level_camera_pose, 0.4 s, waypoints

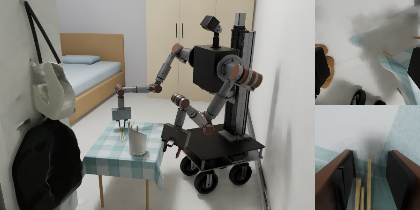R -276 899 2004, -2 99 13, 98 -1 20, 30. L 74 763 1340, -23 97 -8, -84 -15 53, 72. Camera 923, 0 34 94, 100 0 0
R431725751498599513598499520030 L518691585477597492416485553072

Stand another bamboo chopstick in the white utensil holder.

R431725751498599514598500520020
